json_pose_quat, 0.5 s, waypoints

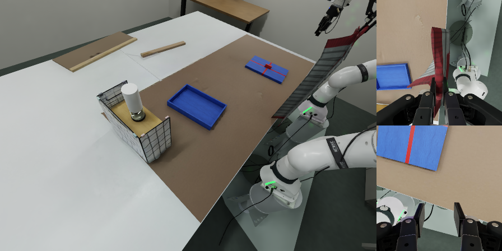R 311 -571 327, 0 0 -100, 34 -94 0, 40. L 169 91 555, 7 0 -100, -100 -4 -7, 12. Camera 264 981 717, 32 -49 -81, -74 -66 11
{"right": {"position": [0.311, -0.571, 0.327], "rotation": [0.000, -0.985, -0.174, -0.001], "gripper": 0.040}, "left": {"position": [0.169, 0.091, 0.555], "rotation": [0.024, -0.721, 0.692, -0.026], "gripper": 0.012}}

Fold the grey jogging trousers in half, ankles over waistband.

{"right": {"position": [0.311, -0.571, 0.328]}, "left": {"position": [0.208, 0.092, 0.522], "rotation": [0.025, -0.721, 0.692, -0.027], "gripper": 0.000}}
